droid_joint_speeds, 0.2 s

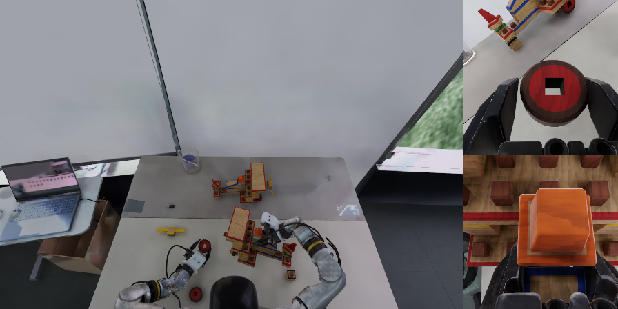R joints -102 -76 103 7 86 21 63, 282 -96 175, -4 79 -61, 90 -23 -36, 31. L joints -57 82 -99 -25 -44 -20 35, 299 112 99, 84 -48 -24, -54 -74 -40, 51. Camera -67 -1 1086, 65 -1 -76, -3 -100 -2

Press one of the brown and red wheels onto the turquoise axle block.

[-0.01, 0.00, 0.00, 0.00, 0.00, 0.00, 0.00, 1.00, 0.01, 0.26, -0.05, 0.04, 0.71, -0.27, -0.21, 0.87]
